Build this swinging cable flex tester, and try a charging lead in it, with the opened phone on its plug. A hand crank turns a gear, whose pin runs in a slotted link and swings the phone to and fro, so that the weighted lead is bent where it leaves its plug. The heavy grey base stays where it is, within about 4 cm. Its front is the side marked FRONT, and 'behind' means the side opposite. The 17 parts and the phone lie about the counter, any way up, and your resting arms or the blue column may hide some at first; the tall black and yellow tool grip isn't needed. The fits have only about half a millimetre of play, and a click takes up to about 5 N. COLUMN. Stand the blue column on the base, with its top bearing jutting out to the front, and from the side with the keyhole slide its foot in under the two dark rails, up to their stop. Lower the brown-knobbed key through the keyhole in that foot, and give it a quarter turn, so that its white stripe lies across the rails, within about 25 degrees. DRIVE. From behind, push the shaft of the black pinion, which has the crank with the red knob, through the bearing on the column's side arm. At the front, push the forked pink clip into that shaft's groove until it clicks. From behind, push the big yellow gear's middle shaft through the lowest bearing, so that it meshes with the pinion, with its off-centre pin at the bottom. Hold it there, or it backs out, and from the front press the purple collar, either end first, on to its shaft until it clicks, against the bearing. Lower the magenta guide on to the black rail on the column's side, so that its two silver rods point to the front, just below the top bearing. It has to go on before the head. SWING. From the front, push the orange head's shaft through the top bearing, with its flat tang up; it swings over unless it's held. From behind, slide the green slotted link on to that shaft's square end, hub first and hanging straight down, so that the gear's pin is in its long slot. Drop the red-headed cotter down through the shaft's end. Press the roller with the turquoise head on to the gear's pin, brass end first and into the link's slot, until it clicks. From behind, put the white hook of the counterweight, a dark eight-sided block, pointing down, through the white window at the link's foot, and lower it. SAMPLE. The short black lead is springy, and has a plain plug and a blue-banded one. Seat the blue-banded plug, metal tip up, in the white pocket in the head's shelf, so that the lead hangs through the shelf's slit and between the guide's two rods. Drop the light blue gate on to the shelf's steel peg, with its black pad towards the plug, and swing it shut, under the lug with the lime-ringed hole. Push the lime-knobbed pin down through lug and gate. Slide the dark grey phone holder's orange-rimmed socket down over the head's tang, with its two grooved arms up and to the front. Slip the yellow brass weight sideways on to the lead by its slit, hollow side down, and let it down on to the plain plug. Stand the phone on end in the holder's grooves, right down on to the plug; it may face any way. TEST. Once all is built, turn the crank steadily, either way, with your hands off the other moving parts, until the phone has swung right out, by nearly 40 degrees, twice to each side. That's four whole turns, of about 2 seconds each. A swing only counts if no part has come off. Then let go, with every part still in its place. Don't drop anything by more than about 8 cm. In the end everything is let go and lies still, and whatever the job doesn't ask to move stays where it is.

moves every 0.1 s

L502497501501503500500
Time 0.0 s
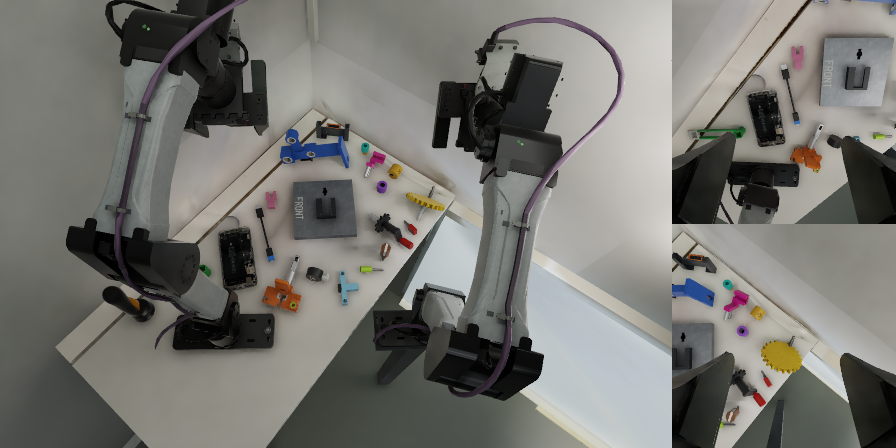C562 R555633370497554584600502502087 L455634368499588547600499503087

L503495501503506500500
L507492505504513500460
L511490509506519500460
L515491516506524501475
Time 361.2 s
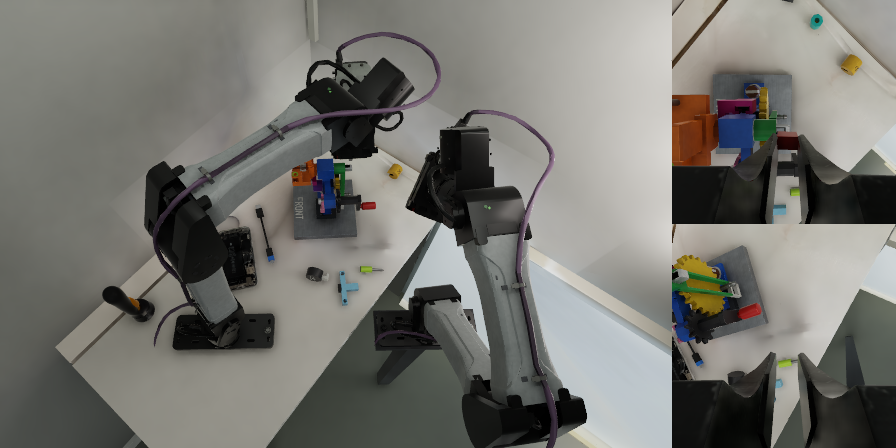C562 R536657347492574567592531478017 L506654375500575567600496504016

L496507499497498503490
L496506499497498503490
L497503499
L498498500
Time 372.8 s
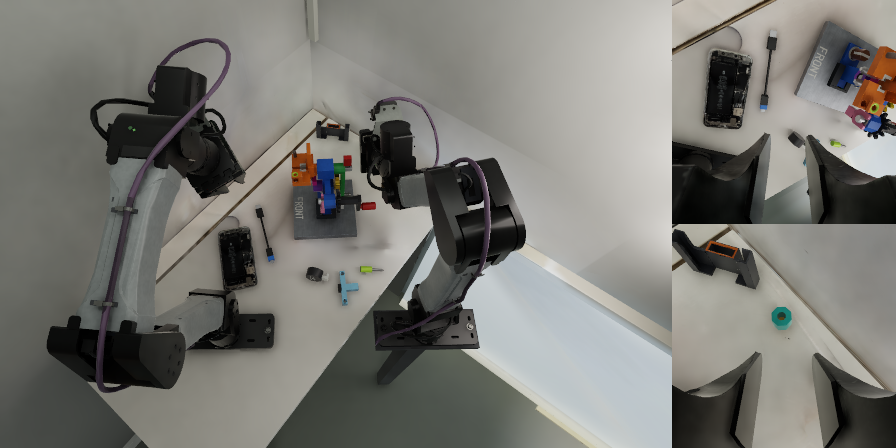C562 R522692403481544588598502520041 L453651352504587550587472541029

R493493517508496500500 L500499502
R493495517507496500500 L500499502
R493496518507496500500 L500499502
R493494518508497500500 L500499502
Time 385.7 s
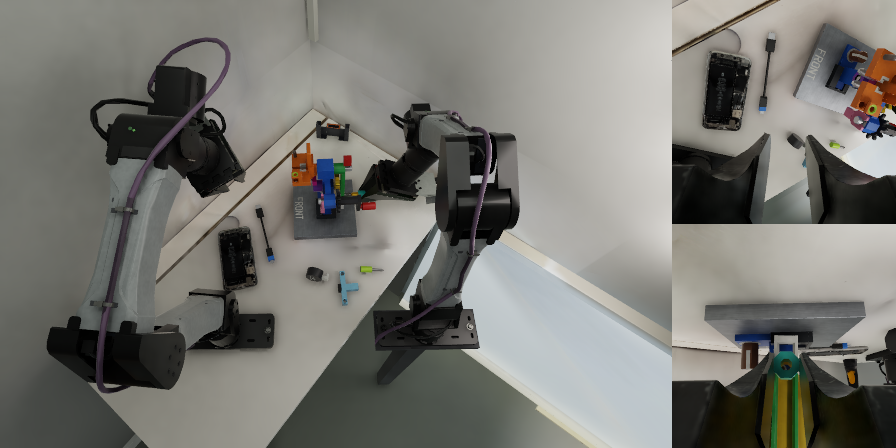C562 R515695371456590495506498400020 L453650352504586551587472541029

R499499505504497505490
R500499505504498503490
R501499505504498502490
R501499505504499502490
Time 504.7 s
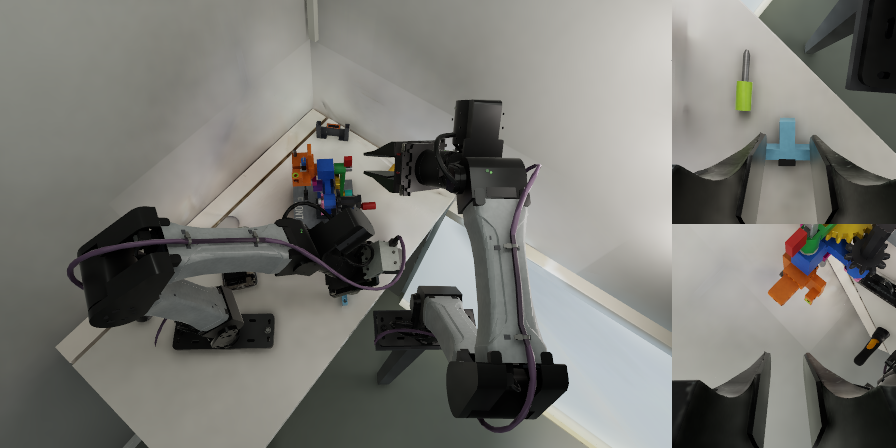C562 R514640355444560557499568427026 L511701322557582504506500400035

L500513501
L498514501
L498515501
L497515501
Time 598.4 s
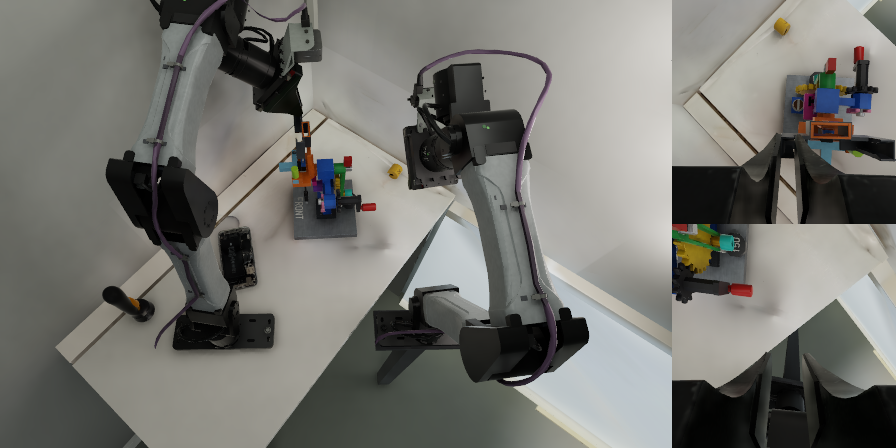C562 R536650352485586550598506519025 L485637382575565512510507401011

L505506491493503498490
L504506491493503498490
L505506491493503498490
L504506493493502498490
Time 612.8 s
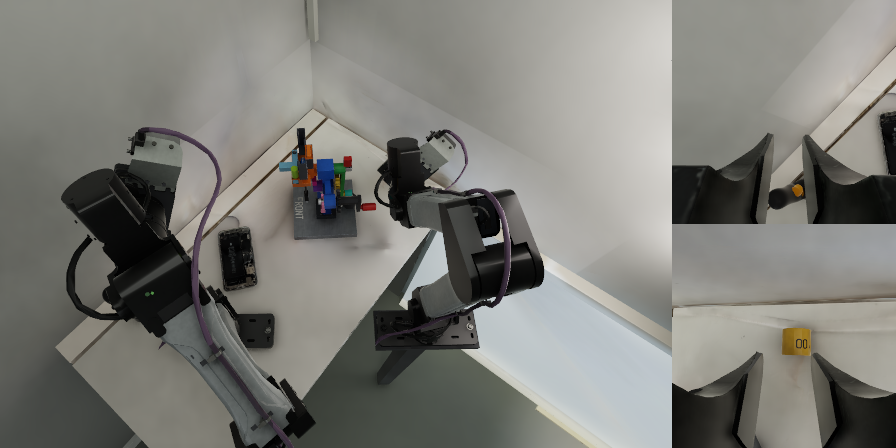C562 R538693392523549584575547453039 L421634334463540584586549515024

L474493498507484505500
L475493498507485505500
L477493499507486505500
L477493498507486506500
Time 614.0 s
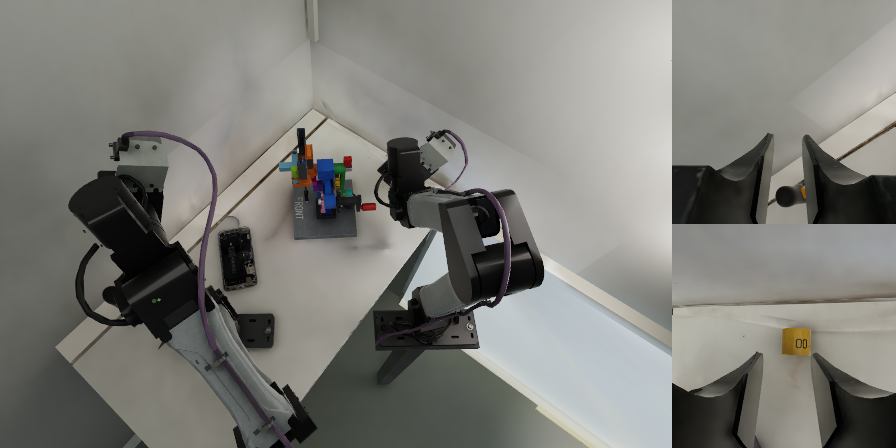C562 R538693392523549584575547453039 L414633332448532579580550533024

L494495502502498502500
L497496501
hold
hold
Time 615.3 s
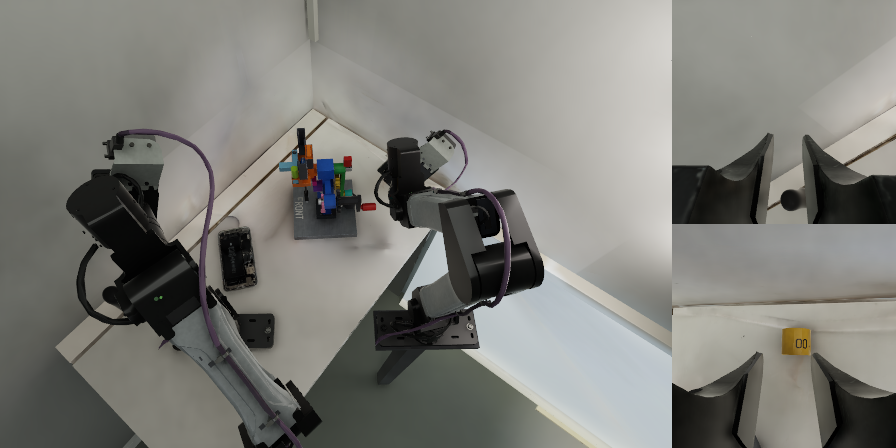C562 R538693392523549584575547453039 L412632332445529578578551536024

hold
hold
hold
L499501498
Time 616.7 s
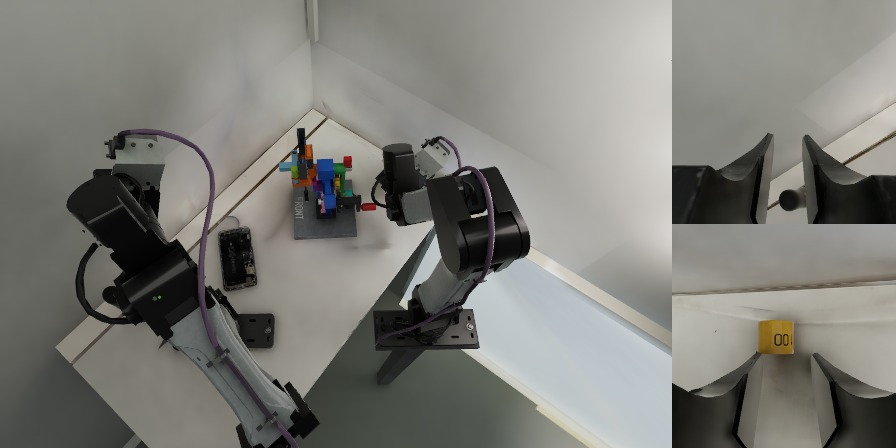C562 R538703392524554581575542449039 L413632332446530579579551535024

R503491517507502500500
R502494515506502500500
R503497514505501500500
R503498513504501500500
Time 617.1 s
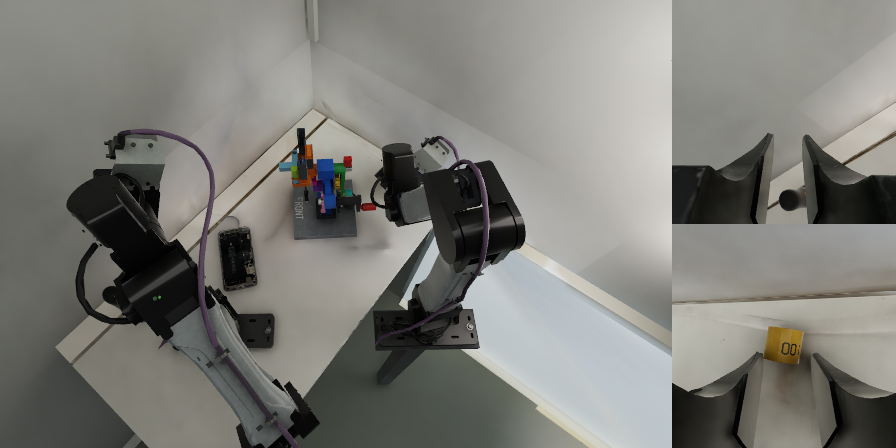C562 R537702395524551583575545451039 L413632332446530579579551535024

R503499511
R503500508
R503500506
R503500505
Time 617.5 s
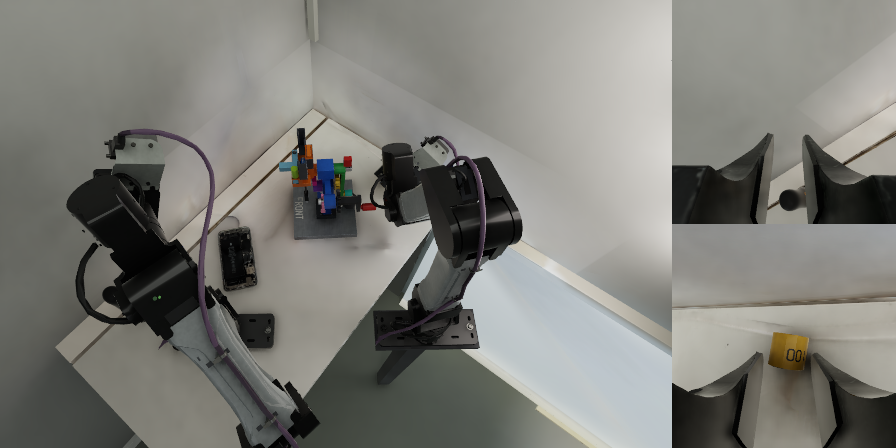C562 R537702396524549584574546452039 L413632332446530579579551535024

R503500505
R503500505
R503500504
R502500502
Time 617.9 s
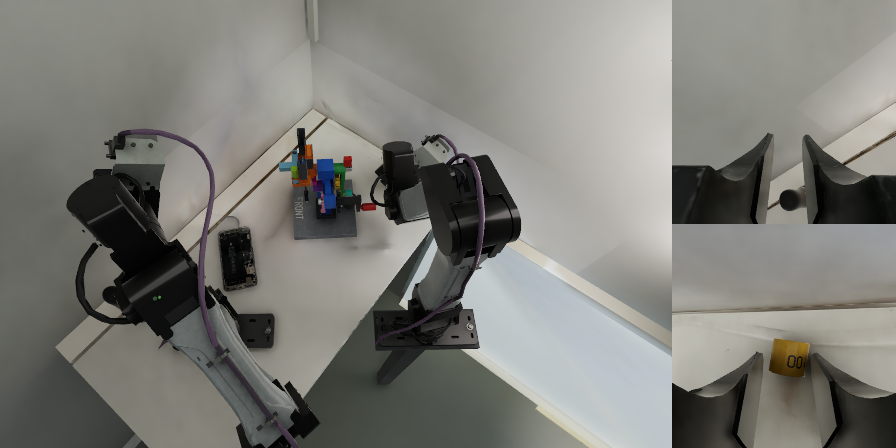C562 R538702397525549584574546451039 L413632332446530579579551535024

hold
hold
hold
R500500500499500500476
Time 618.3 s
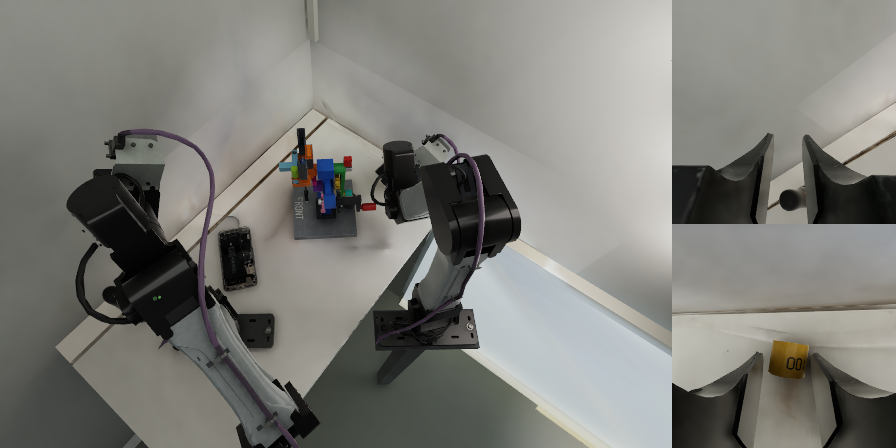C562 R538703397525550583574546451035 L413632332446530579579551535024

R500500500499500500476
R500498501500500500485
R499499501500500500485
R499499500501500500485
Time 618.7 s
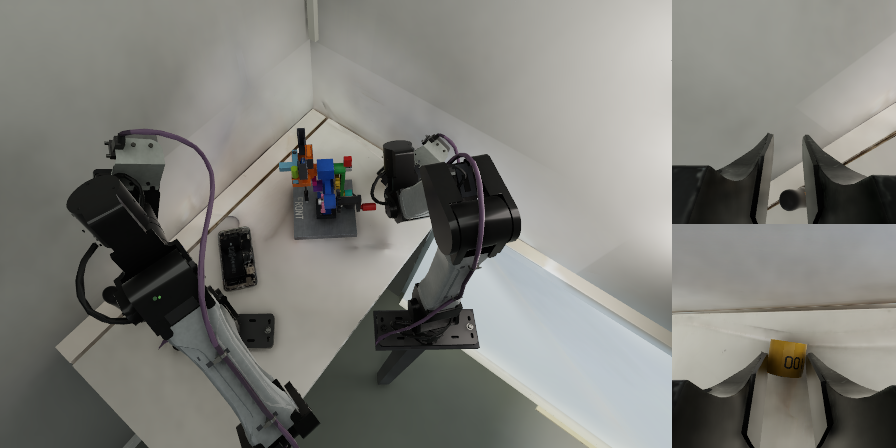C562 R538703397525550583574545450031 L413632332446530579579551535024

R498492498
R497485496
R497474493
R497464491
R497465496504500501490
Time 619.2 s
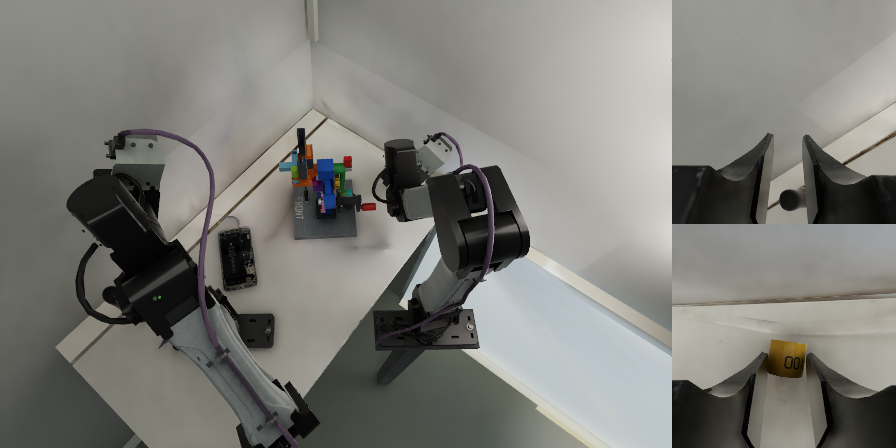C562 R539700394525554580575542448031 L413632332446530579579551535024

R497471502505500501490
R496480505505500501490
R496484506505500501490
R496481508507500502490
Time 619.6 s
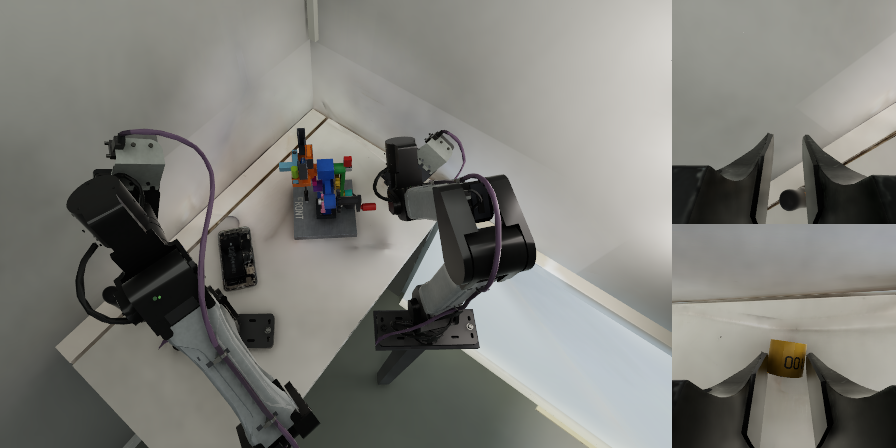C562 R539699392526556579575540447031 L413632332446530579579551535024

R496479510508500502490
R496479510508500502490
R496482508507500502490
R497489506505501501490
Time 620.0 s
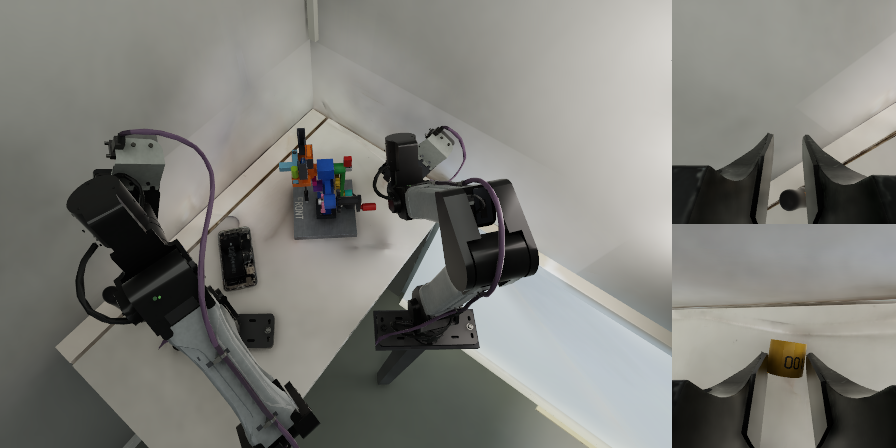C562 R538695394524552582575543450031 L413632332446530579579551535024

R499495504503501501490
R501497503
R502497503
R502498502
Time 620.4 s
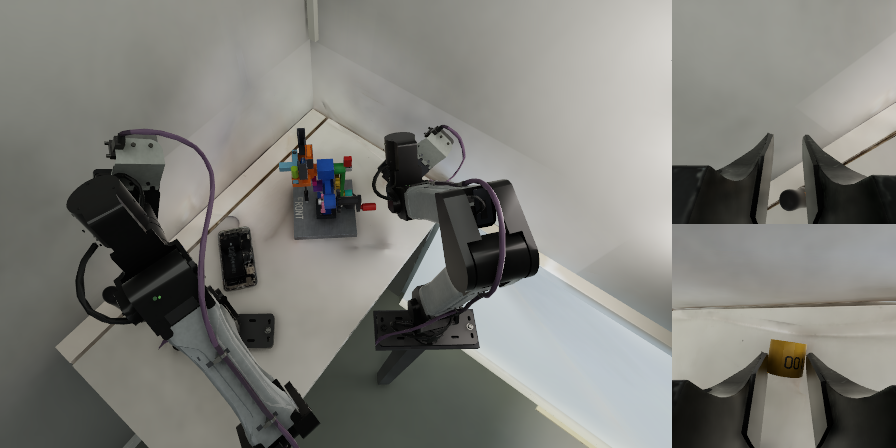C562 R537694394524551583575545451031 L413632332446530579579551535024

R502499501
hold
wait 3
R502496496499499498490
R503491493497497497490
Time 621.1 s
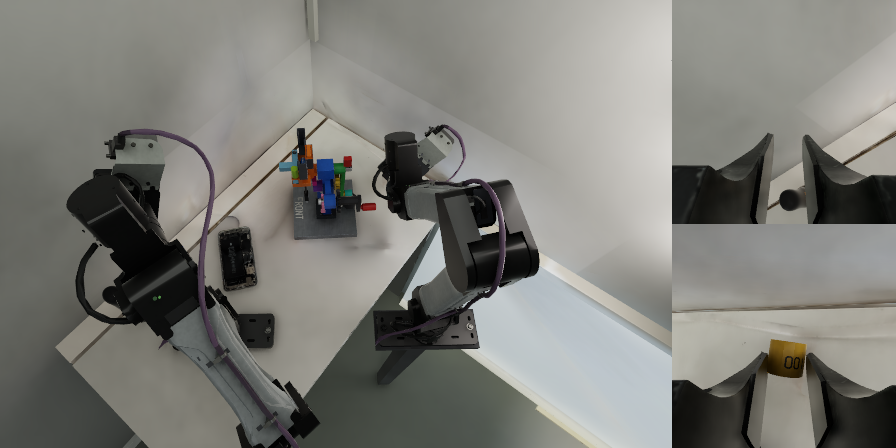C562 R537693395524550583574546451031 L413632332446530579579551535024

R503481486494493494490
R503474479490489492490
R502471472486486490490
R500476466482483489490
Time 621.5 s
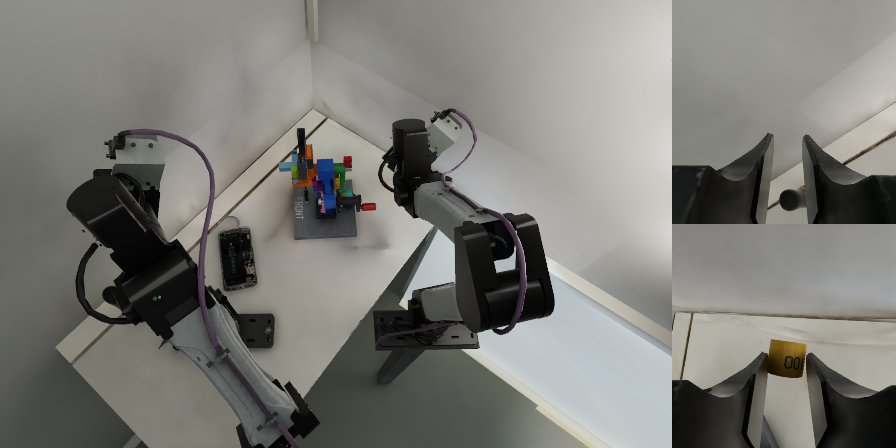C562 R539679393522548585579542456031 L413632332446530579579551535024

R497482460479481489490
R495487455476480490490
R489487451476478492490
R484485448477477493490
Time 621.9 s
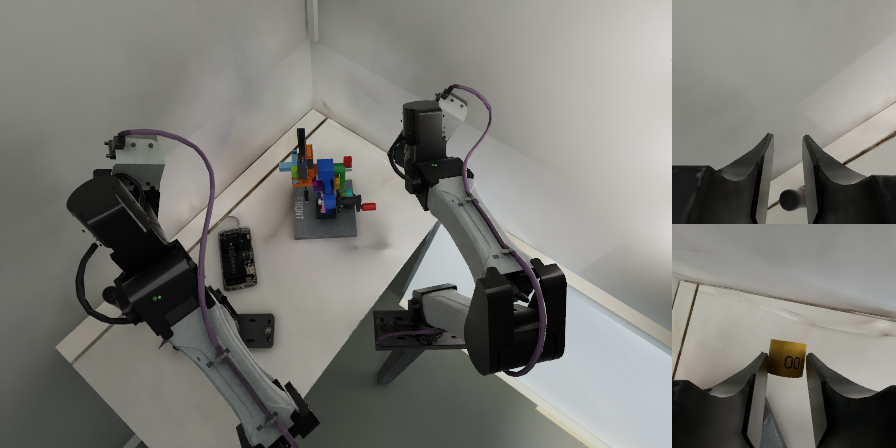C562 R538666384514554583588531465031 L413632332446530579579551535024

R477485444478475497490
R471485440478473500490
R465492443481474505490
R462498446483475508490
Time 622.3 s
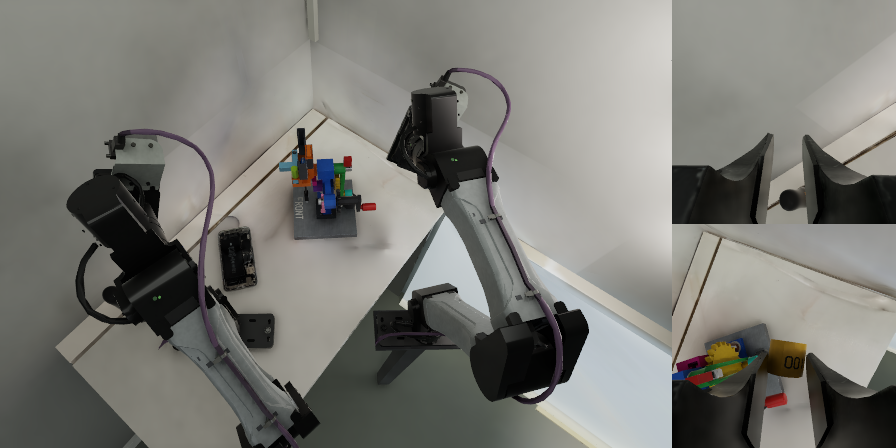C562 R532654372497562579593530480031 L413632332446530579579551535024

R466505453485479508490
R463507457488480510490
R459504460492480513490
R463504467494483513490
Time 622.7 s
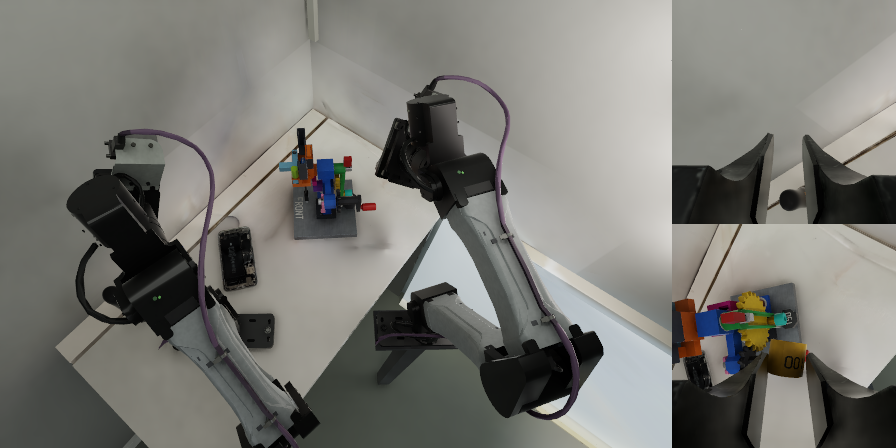C562 R522652362478564574593537495031 L413632332446530579579551535024

R464507470495486514490
R466514474495488513490
R466519476495488512490
R472515482496491511490
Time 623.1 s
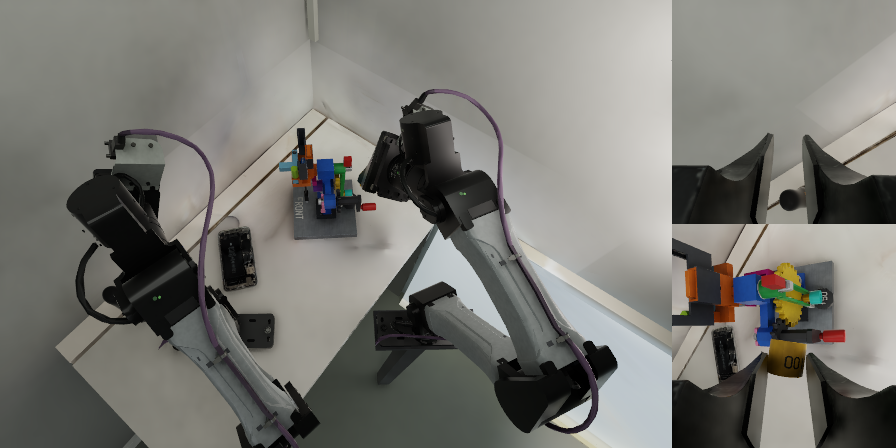C562 R514652355464561571588547505031 L413632332446530579579551535024

R476511488498491508490
R478510491499492505490
R480512491499492503490
R483512492499492502490
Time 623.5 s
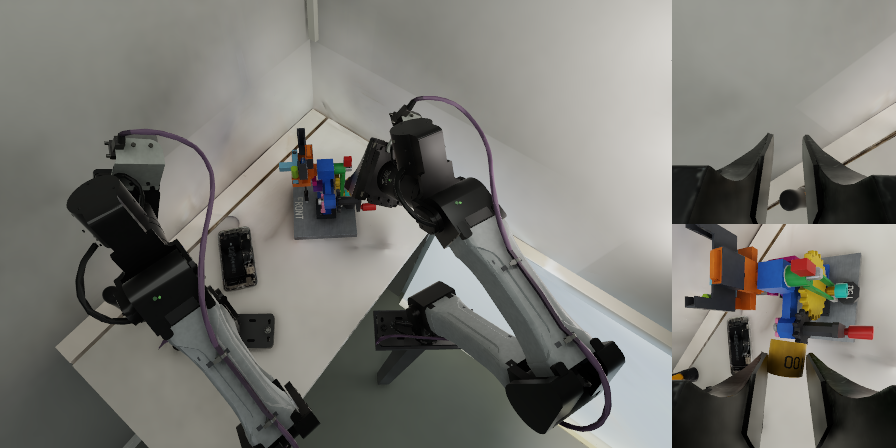C562 R508652353456558569585551511031 L413632332446530579579551535024

R487512493499494501490
R489512494499495500490
R488513493500494500490
R491513495499496499490
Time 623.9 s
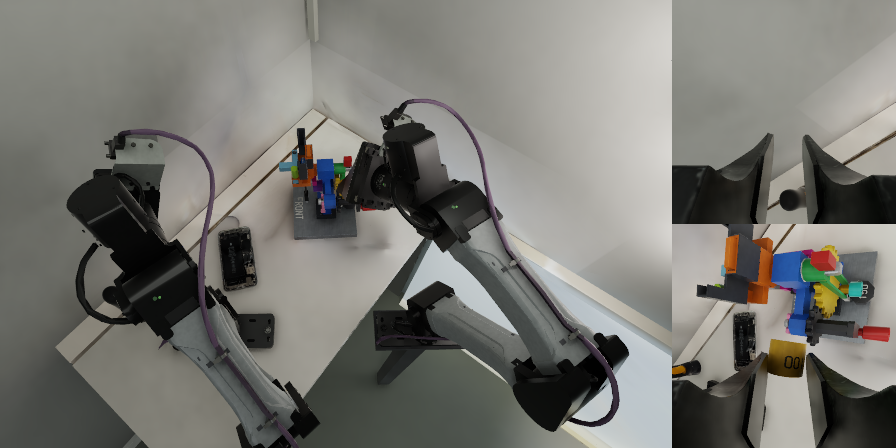C562 R504653351452556568584551517031 L413632332446530579579551535024

R495512496499497499490
R497511498
R498512498
R498512497497498499490
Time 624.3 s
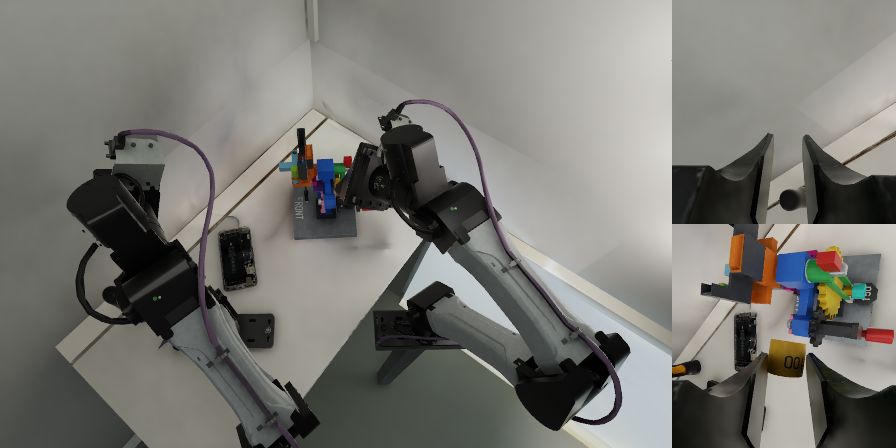C562 R504653351452555568584551518031 L413632332446530579579551535024

R498513497497498499490
R499511496497498499490
R498507497
R498503498
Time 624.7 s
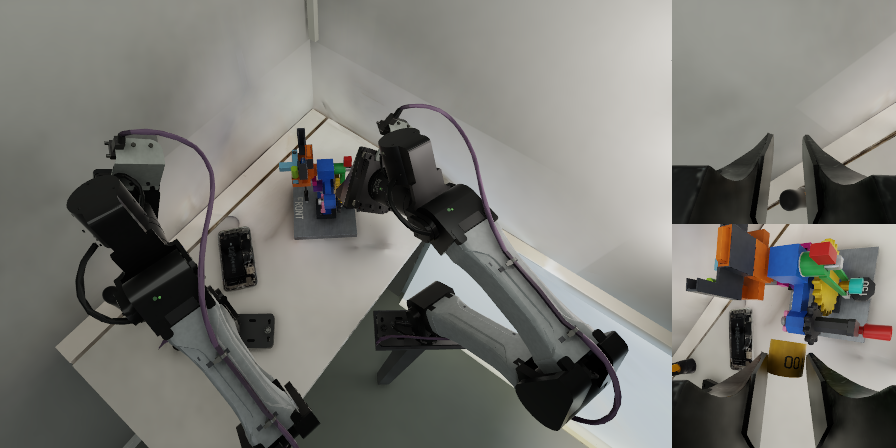C562 R504655351453557567585551517031 L413632332446530579579551535024

R498501498
R499501499
R499501499
R499501499
hold
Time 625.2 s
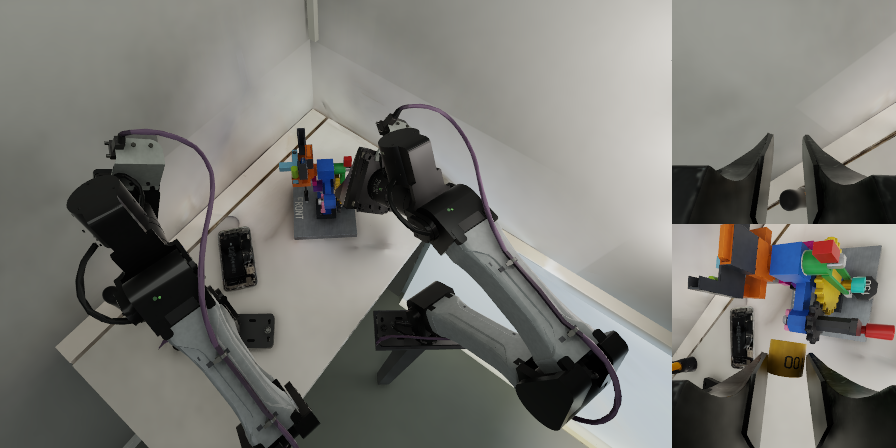C562 R503655351452557567584551518031 L413632332446530579579551535024

hold
R492504497503495495490
R484506495506489490490
R479508496510486485490
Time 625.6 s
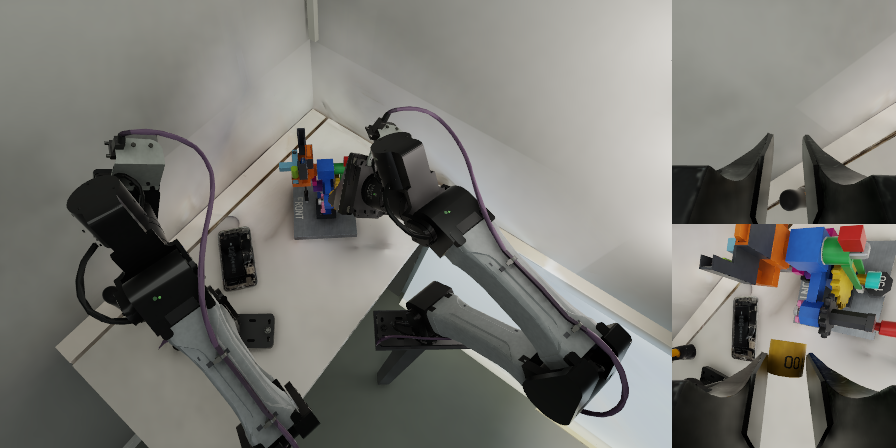C562 R499656347447557563583548527031 L413632332446530579579551535024

R482507501513487483490
R484509506515489481490
R486509507516490480490
R486508508517491480490
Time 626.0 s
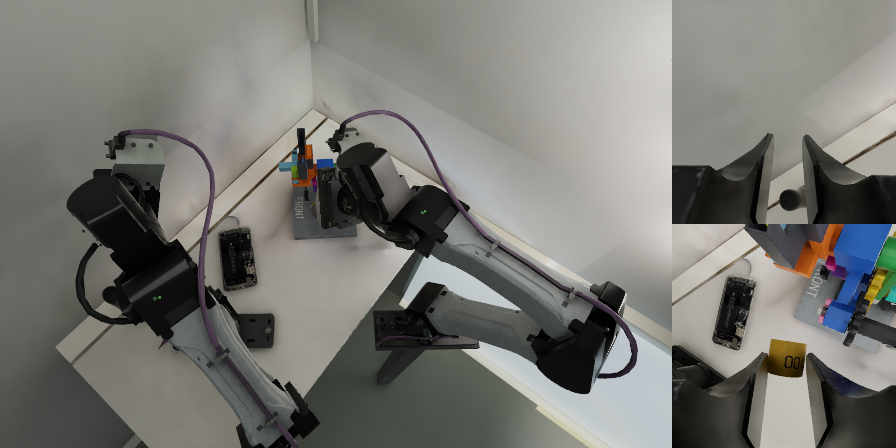C562 R491660345445559559583531546031 L413632332446530579579551535024

R487508509517492479490
R488506511517492479490
R489506512517493478490
R489505513517493478490
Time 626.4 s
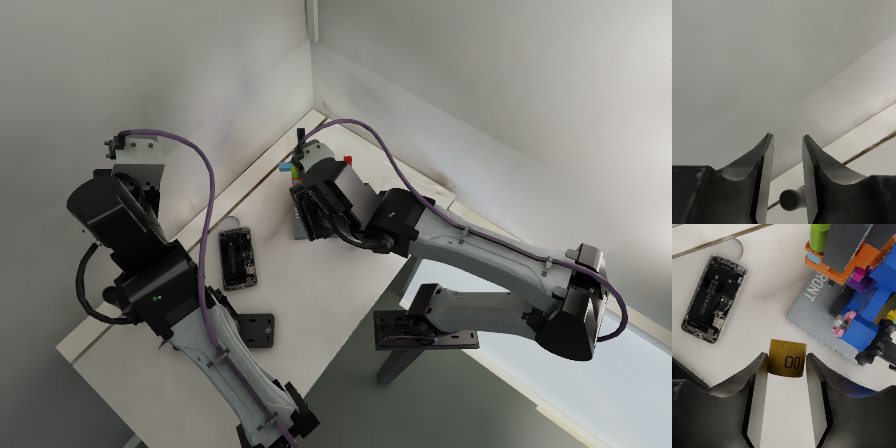C562 R485666344449563559579508561031 L413632332446530579579551535024

R488501514518493479490
R487497515518493479490
R486494516517492479490
R487493517516492479490
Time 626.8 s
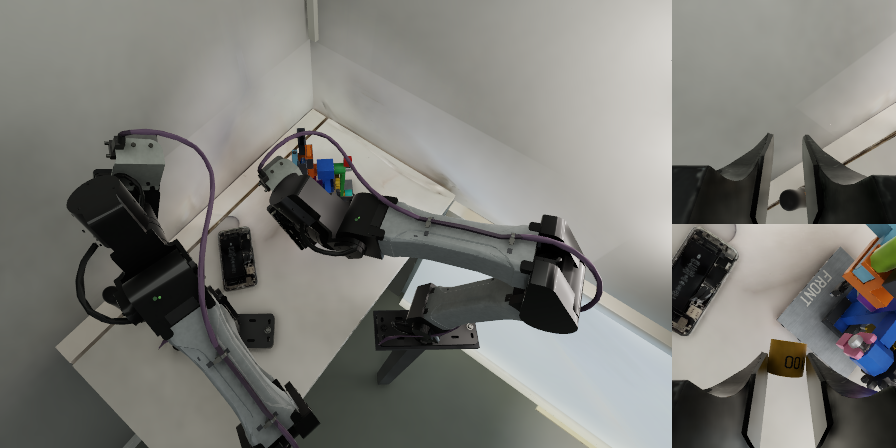C562 R480671344455566560570484570031 L413632332446530579579551535024

R488494517515492478490
R490496516514492477490
R491497515513492476490
R494498515512491475490
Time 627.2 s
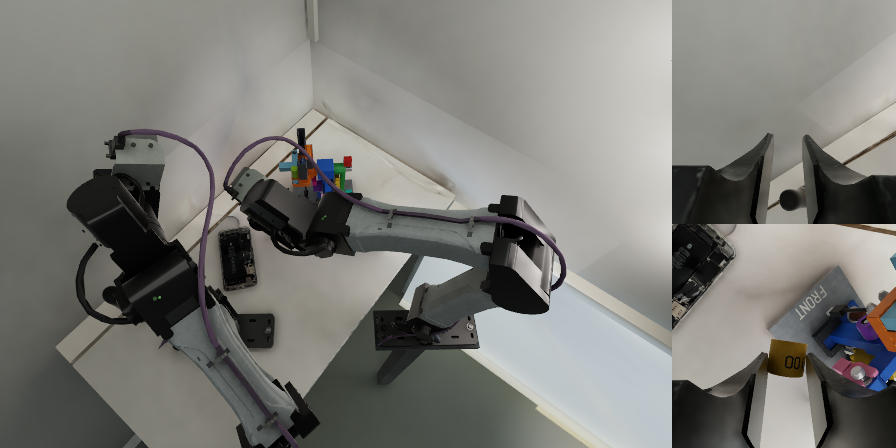C562 R474674346461569561556465575031 L413632332446530579579551535024

R496499515511491473490
R499501514510491471490
R501502513508491470490
R505503513507490469490
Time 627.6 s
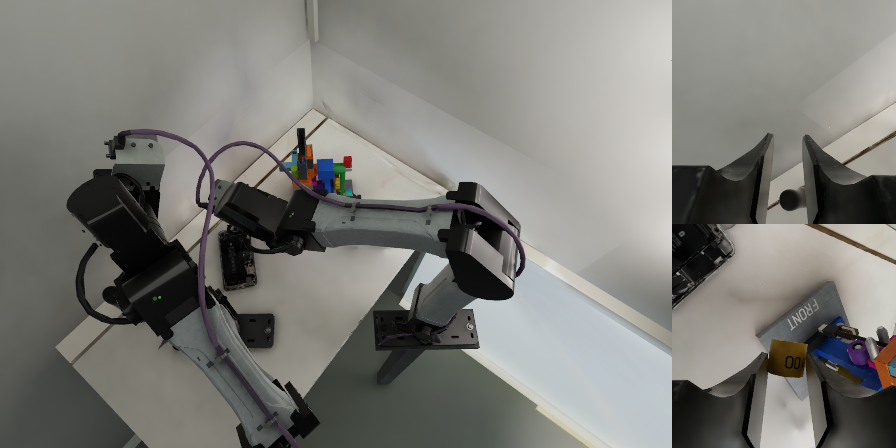C562 R469676348468572561539451578031 L413632332446530579579551535024

R507502513506490469490
R509502513505490468490
R510502514504490468490
R512503513503489467490
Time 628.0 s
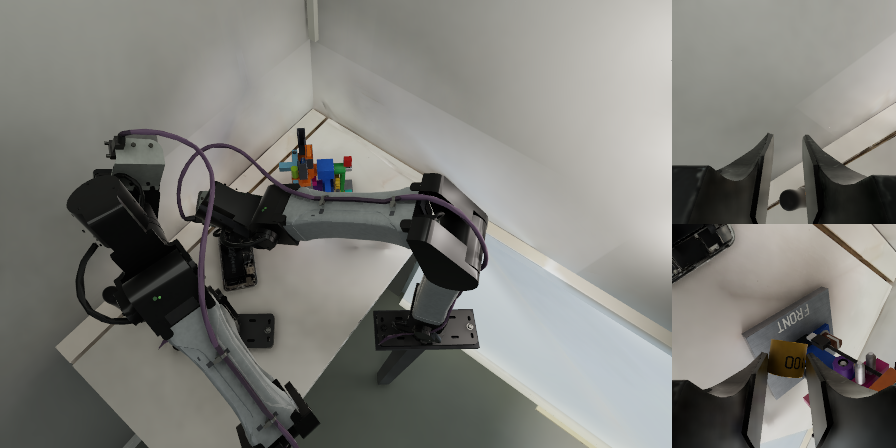C562 R466679351478577560518443580031 L413632332446530579579551535024

R514503513502488466490
R515502513501488466490
R515501513500487466490
R517501513499487466490
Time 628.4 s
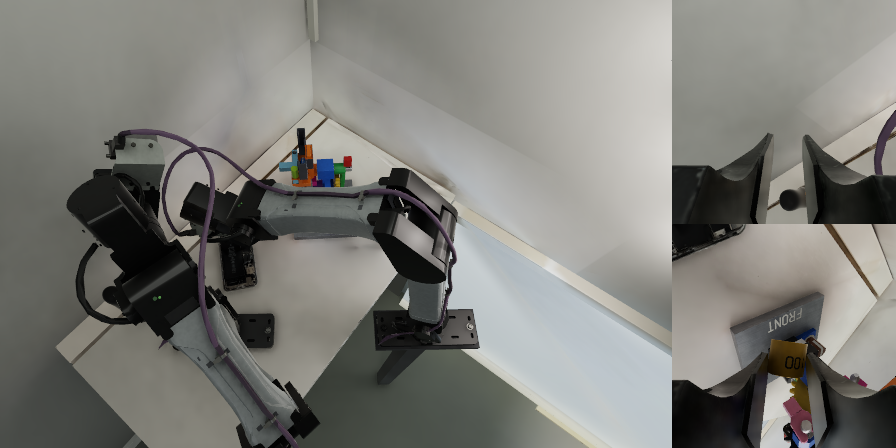C562 R464681353487581557493442581031 L413632332446530579579551535024

R519501513498487465490
R522501514497488465490
R522501513496487465490
R524500513495487465490
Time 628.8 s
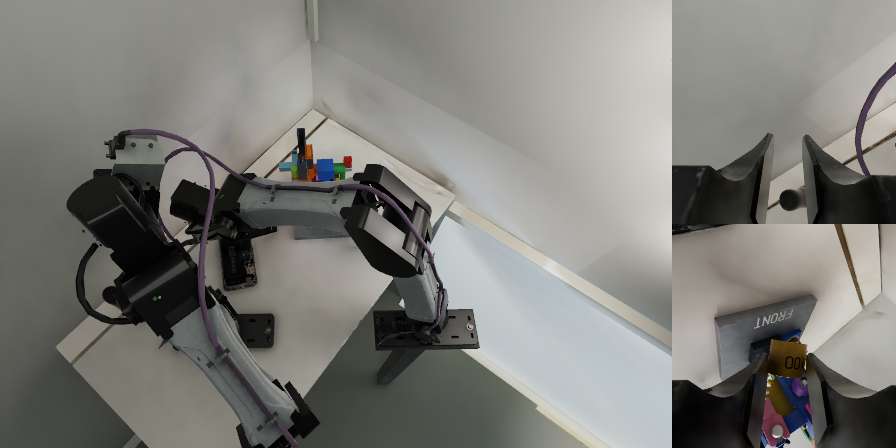C562 R464683356498584554471448580031 L413632332446530579579551535024

R525499512494487464490
R525499512493486464490
R526499511492486464490
R528498511492486463490
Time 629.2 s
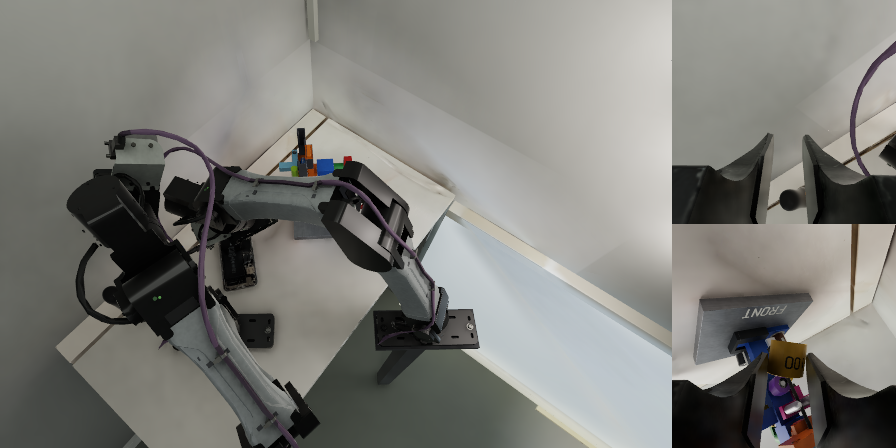C562 R464685359510586550451461578031 L413632332446530579579551535024

R528497511491486463490
R529496510490486463490
R530495510490485463490
R532494510489485462490
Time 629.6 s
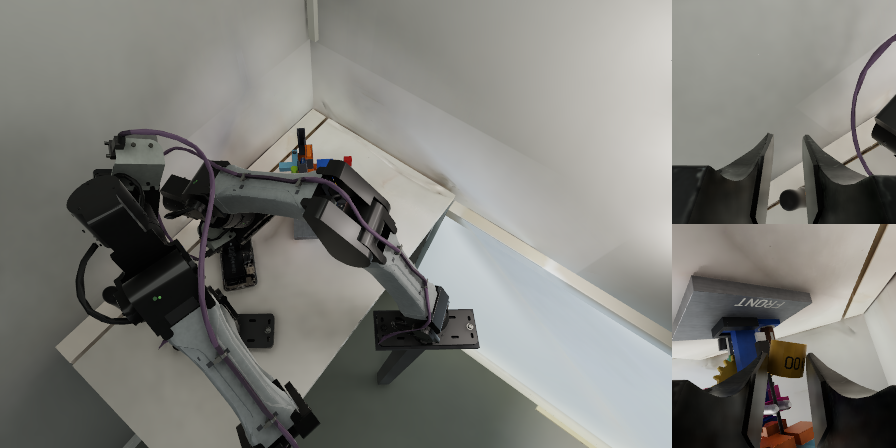C562 R465687362522586546435478573031 L413632332446530579579551535024

R532493510489486463490
R530492508492489468490
R531491507493491471490
R531489506494491473490
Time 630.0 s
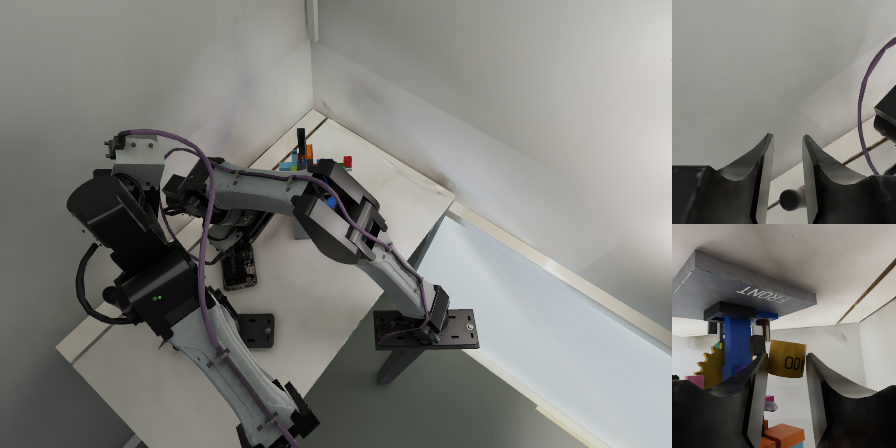C562 R467688364531585542426494567031 L413632332446530579579551535024

R529489507495492474490
R529489507497494476490
R529490506498495479490
R527490505498496481490
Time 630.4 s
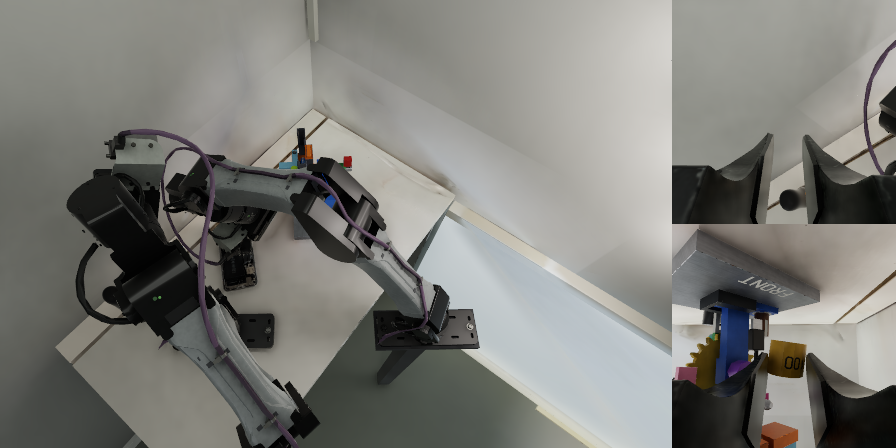C562 R469688366535584542423500564031 L413632332446530579579551535024

R526490504499497482490
R525490502499497482490
R525490501499497482490
R524491501499498482490
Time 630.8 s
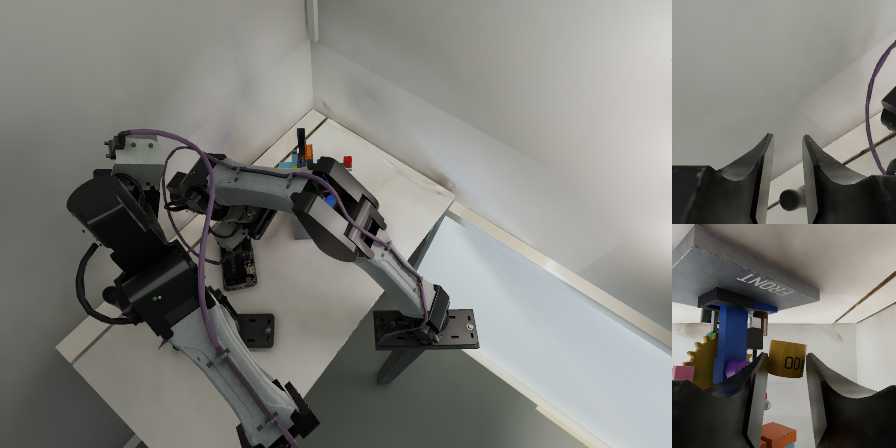C562 R469687366535584542423501564031 L413632332446530579579551535024

R525491501499498482490
R523492500499498484490
R520493499498498486490
R516495498497499489490
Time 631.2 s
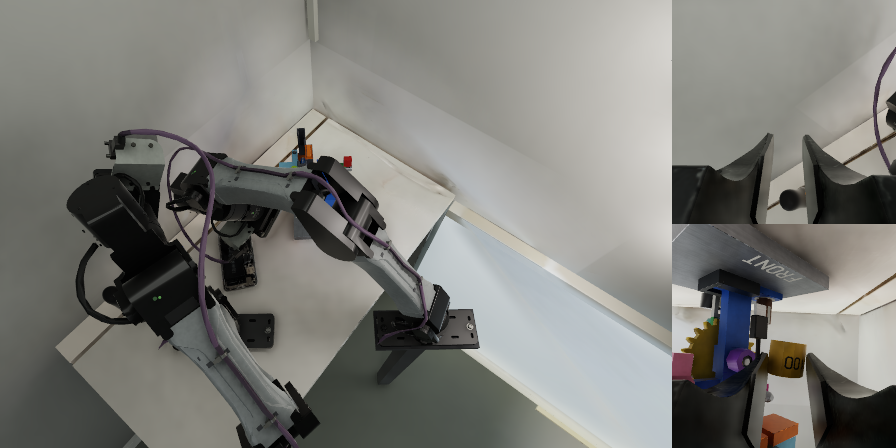C562 R473686368541580544422506562031 L413632332446530579579551535024

R513497496497500491490
R509498496497500494490
R505498497498500497490
R502497498
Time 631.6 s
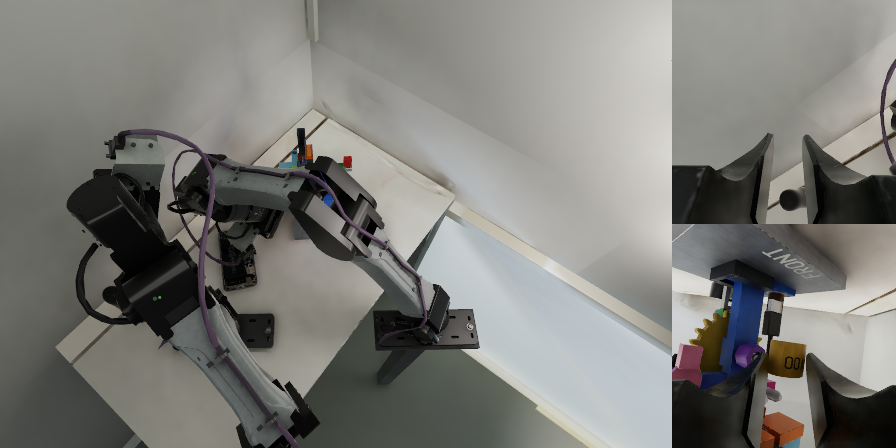C562 R476686367547577543423513562031 L413632332446530579579551535024

R500498499
R499498500
R498499500
R498499500
R498499500
R498499500
R498499500
R498499500
hold
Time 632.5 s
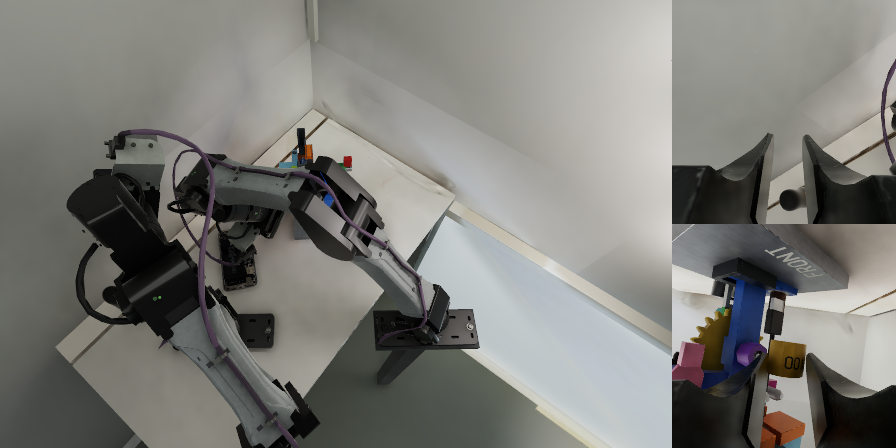C562 R476685367547577543423513562031 L413632332446530579579551535024

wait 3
R500500500
R501500500
R503499500501500501490
R504499500
R506499501
R508499502
R510498503
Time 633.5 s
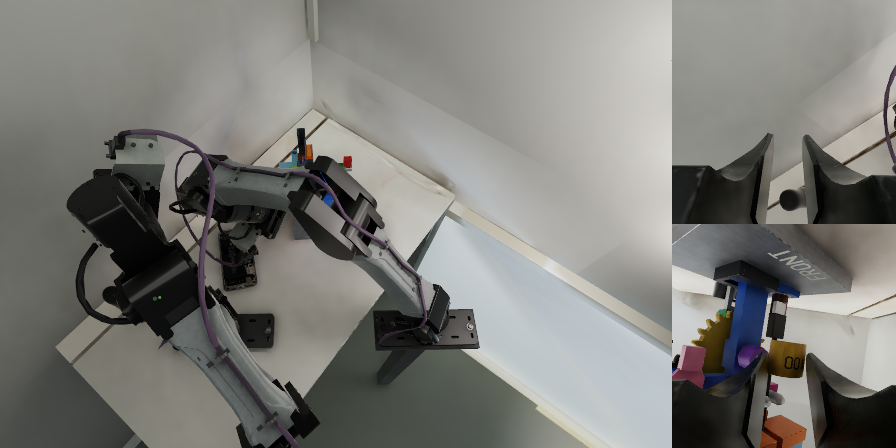C562 R477686367548577542423515562031 L413632332446530579579551535024

R510496503
R509494503503499502490
R508493503503499503490
R508493504503499503490
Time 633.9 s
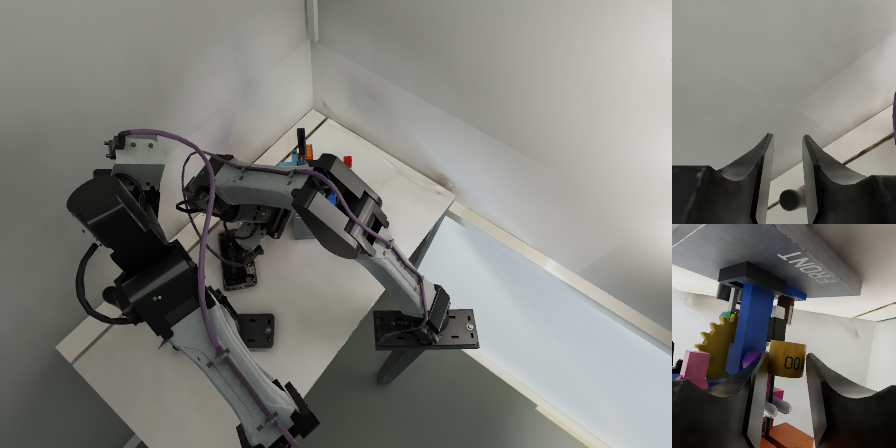C562 R479687367548577541423515562031 L413632332446530579579551535024

R508493505503499502490
R509493504503500502490
R509493503
R508493503
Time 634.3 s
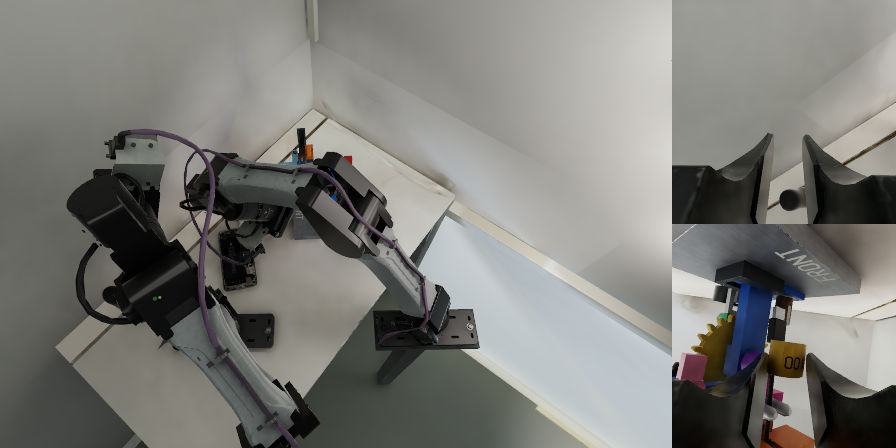C562 R480687368547578542422513562031 L413632332446530579579551535024

R508493502
R508493502
R508493501
R508492501
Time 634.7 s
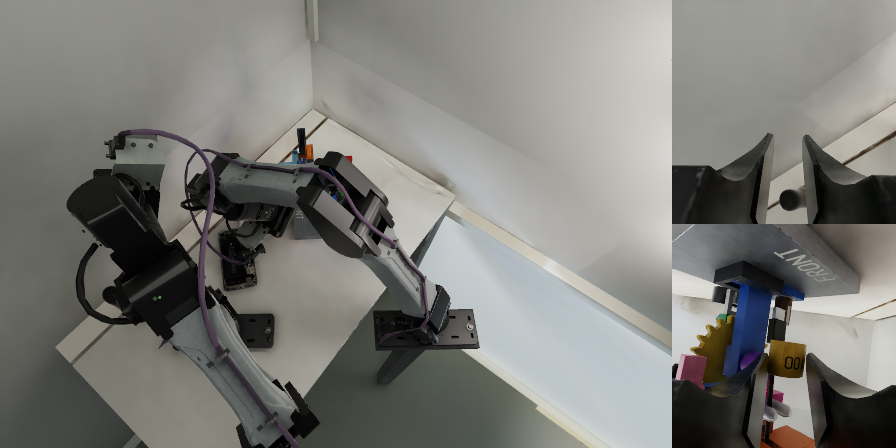C562 R480687368546578542422512561031 L413632332446530579579551535024

R507492502
R507493502
R506496501
R501499499
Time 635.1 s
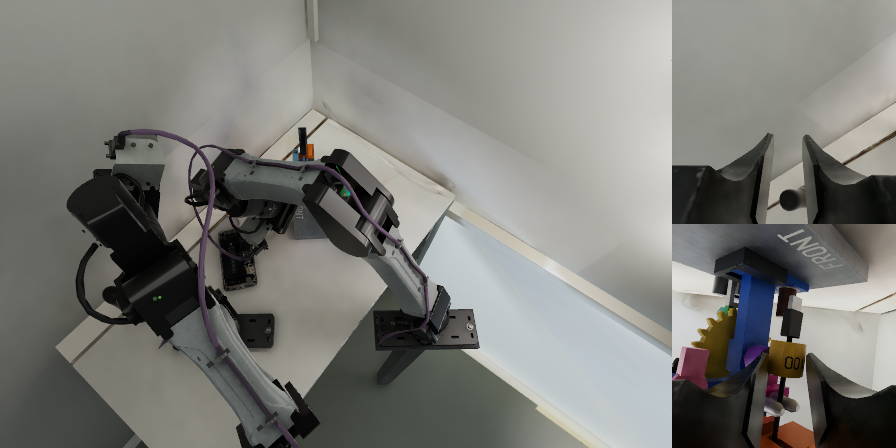C562 R482685369546578543423511563031 L413632332446530579579551535024

R499500498
R499500498
R499500498
R499500498
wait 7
R500502500
R500503500
R500505499
R500508499499500499490
